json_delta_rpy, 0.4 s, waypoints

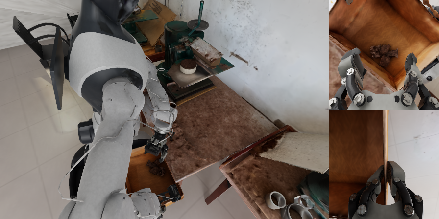R 43 -450 -74, 25 6 -97, 8 -100 -4, 5. L 80 -236 23, -41 -46 -78, -72 69 -3, 85. Camera 22 -578 822, 20 61 -77, 95 -32 0

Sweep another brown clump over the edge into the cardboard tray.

{"right": {"position": {"x": 0.1, "y": 0.1, "z": 0.0}, "grip": 0.00}, "left": {"position": {"x": 27.1, "y": 31.6, "z": 28.0}, "rotation": {"roll": 0.9, "pitch": -0.3, "yaw": 14.9}, "grip": 0.74}}
